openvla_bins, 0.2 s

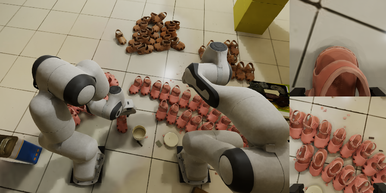R 294 -64 937, -1 49 87, 100 -2 2, 78. L -155 131 1132, 1 59 80, 98 -15 10, 70. Camera 1109, 1 -48 -88

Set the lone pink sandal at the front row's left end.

128 128 128 128 128 128 255 128 128 128 128 128 128 206
